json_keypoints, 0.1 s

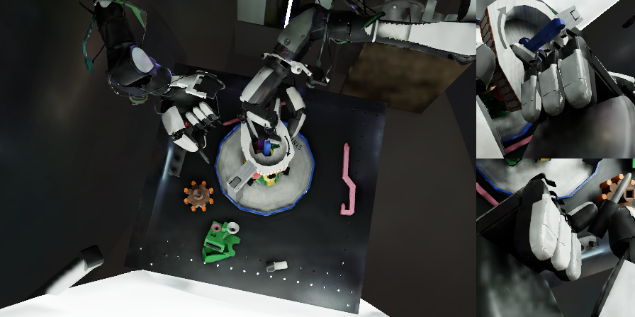R 457 -127 129, 84 29 -46, 54 -42 73, 13, tips 20 90 71, 20 52 75, 16 74 8, 35 72 0, 52 73 -14. L 405 49 153, 54 48 -69, 64 -77 -4, 15, tips 33 -88 66, 30 -45 68, 20 -72 11, 36 -69 -3, 50 -67 -14. Camera 735 22 1182, -25 -5 -97, -22 98 0
{"right": {"points": [356.7, -162.1, 184.3, 448.4, -120.3, 117.1, 466.3, -134.1, 141.2], "thumb": [20.2, 90.2, 70.7], "index": [20.2, 51.6, 75.3], "middle": [15.9, 74.3, 8.5], "ring": [35.2, 72.4, -0.4], "little": [51.5, 73.1, -14.1]}, "left": {"points": [340.5, -9.2, 235.2, 416.8, 35.2, 152.0, 394.1, 62.4, 153.3], "thumb": [32.7, -88.5, 66.1], "index": [30.1, -45.0, 68.0], "middle": [20.5, -71.8, 11.4], "ring": [35.6, -69.5, -3.0], "little": [50.0, -67.5, -14.5]}}

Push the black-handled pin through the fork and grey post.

{"right": {"points": [388.3, -141.4, 198.0, 482.5, -92.8, 140.9, 492.8, -97.3, 157.5], "thumb": [20.2, 90.5, 70.8]}, "left": {"points": [340.5, -9.3, 235.4, 411.8, 41.1, 152.4, 399.0, 56.4, 153.2], "thumb": [32.8, -88.7, 66.1], "index": [30.2, -44.2, 68.3]}}
